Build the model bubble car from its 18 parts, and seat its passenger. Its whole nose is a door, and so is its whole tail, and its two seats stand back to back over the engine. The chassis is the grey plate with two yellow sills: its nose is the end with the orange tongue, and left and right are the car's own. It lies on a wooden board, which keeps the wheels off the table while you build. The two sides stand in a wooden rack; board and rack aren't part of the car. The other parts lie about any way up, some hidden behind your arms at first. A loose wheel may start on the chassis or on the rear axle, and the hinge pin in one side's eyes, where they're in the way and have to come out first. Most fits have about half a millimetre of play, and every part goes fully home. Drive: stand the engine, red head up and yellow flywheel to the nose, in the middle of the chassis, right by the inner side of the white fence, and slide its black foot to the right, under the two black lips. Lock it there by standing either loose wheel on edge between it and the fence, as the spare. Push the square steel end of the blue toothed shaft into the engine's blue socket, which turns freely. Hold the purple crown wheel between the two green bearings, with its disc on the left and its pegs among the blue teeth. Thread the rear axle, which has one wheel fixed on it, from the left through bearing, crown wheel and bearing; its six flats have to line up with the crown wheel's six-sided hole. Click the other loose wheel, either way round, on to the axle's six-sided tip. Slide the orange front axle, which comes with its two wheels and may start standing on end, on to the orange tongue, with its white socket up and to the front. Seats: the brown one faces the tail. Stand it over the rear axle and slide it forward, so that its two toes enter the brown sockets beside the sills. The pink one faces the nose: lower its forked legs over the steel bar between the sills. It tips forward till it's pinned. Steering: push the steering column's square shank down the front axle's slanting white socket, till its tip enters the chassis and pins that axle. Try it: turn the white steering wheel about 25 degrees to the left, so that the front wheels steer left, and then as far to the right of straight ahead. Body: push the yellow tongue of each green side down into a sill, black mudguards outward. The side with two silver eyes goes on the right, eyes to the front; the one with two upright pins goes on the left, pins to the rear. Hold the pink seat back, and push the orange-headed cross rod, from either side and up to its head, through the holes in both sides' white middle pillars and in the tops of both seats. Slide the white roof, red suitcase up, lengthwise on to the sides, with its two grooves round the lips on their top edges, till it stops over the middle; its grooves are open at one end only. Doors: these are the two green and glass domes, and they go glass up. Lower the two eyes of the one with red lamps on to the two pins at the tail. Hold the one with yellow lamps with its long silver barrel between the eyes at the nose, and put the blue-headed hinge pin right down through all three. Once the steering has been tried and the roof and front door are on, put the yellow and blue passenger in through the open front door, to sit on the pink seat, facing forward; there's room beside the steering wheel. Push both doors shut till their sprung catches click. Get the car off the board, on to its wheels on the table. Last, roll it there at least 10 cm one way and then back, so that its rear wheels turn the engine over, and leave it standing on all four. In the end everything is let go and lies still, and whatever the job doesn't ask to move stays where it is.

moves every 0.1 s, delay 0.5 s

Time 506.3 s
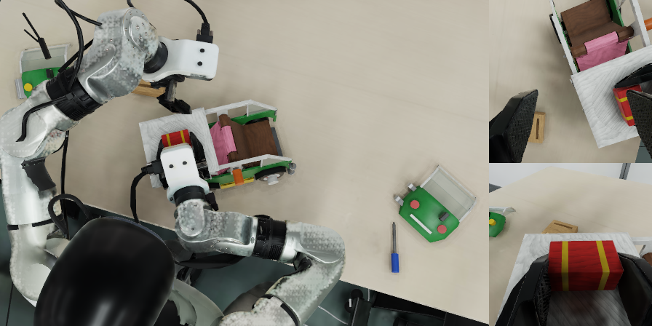C572 R466688323475527593597500526046e523677273 L475671335540592500489505401069e428640306

R505500501
R505500501
R506500501
R506499501
R503500501
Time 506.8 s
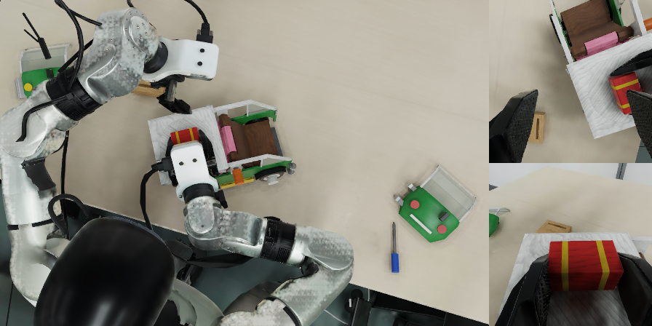C572 R470689325476527593597499525046e526676270 L475671335540592500489505401069e428640306

R500500500
hold
hold
R505499501
R510499502
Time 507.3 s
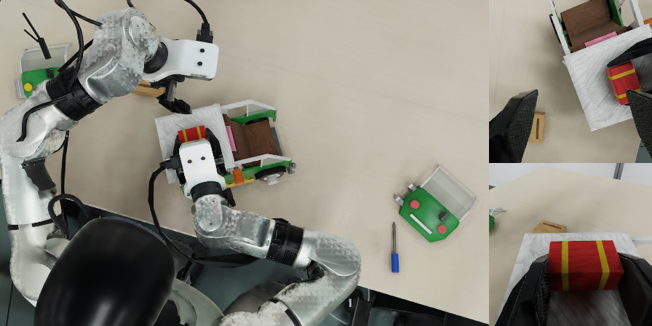C572 R473689325476527593597500525046e528676269 L475671335540592500489505401069e428640306

R513499503
R513500503
R513500504
R514500504499501500490
R514499504
R514500504
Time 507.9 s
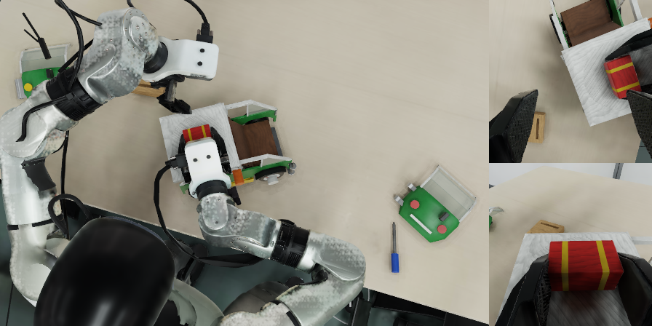C572 R475688326476528593597500525046e530675267 L475671335540592500489505401069e428640306

R514500504
R513500504
R511500503
R511500503
R511501503
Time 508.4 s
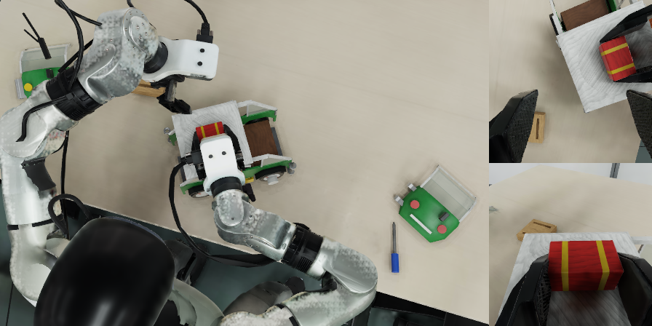C572 R481688327475528593597500526046e533673263 L475671335540592500489505401069e428640306

R512501504500503498490
R513501504500503498490
R514501504500503498490
R515501504500503498490
R512501503500503498490
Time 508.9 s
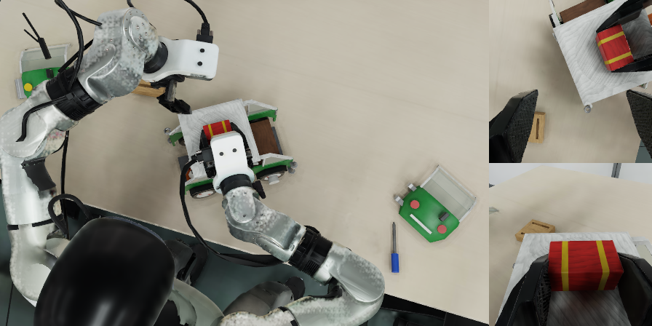C572 R483688328473528592596502528046e535671260 L475671335540592500489505401069e428640306

R510501503500503497490
R509501503500503497490
R509501503500503497490
R509501503500503497490
R508501502500503498490
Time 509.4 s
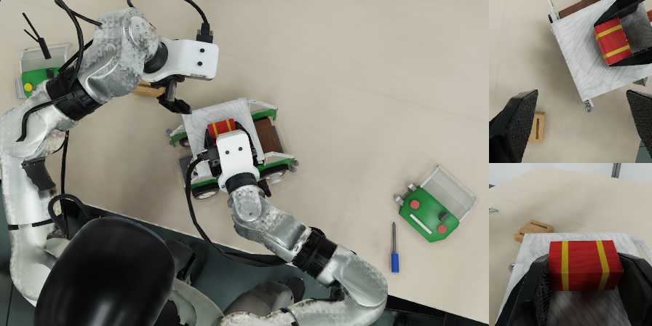C572 R485688328472528592596503528046e536671259 L475671335540592500489505401069e428640306

R507501502500503498490
R507501502500503498490
R506501502
R504500501
R502500500
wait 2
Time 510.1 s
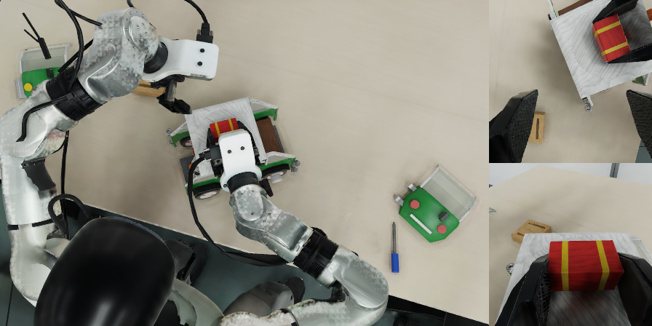C572 R486688328473528592596502527046e536670259 L475671335540592500489505401069e428640306

hold
hold
L500503498501499492500
L499506496501497485500
L500507491500497480500
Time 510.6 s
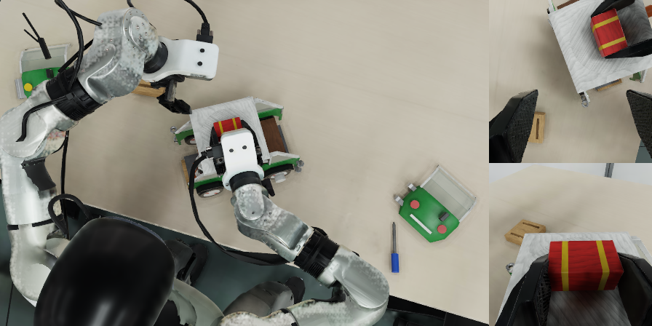C572 R488688329476529593597501525046e536670259 L475671335540592500489505401069e426640306

L504505487501498478500
L505504487502498477500
L505503486502499477500
L506502485503499477500
L506501486503499476500
L506500486503499477495
L505498487504499477495
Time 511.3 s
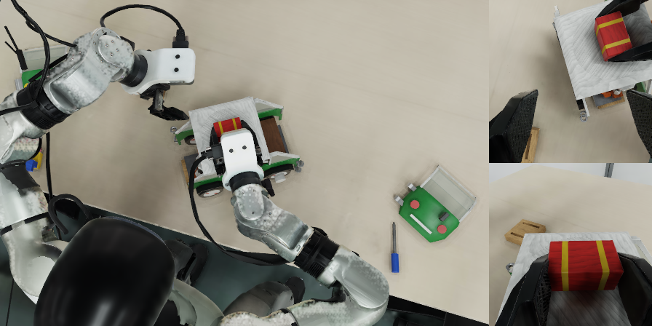C572 R488688329476529593597501525046e536670259 L473676334560580505499507400069e414648306

L505497487504499478493
L504498488503499479500
L504498489503499480495
L503498491503498481500
L502499491503498481494
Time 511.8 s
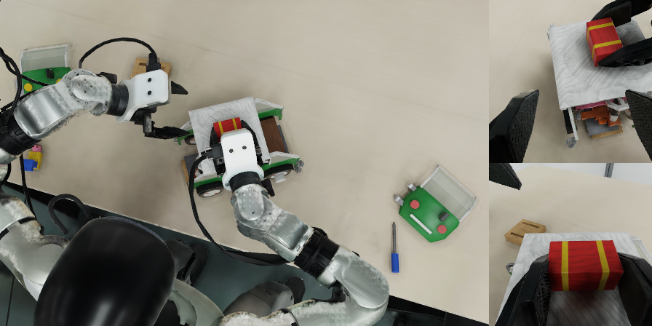C572 R488688329476529593597501525046e536670259 L472682330581558510508507401066e400658300

L500502490503498482495
L498505489503498482493
L497506489503497482495
L497508487502497481493
L496510487502497480495
